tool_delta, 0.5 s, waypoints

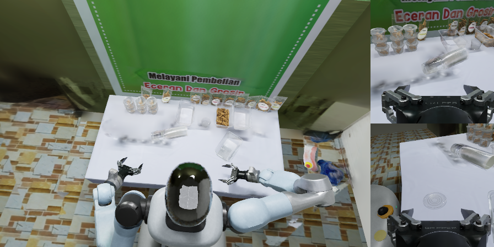R 251 1379 376, -81 53 24, 32 7 94, 93. L -273 1249 414, 32 57 75, 93 -4 -36, 104. Camera 1477, 2 88 47, 100 -2 0

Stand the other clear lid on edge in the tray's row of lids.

R481491522498515496501
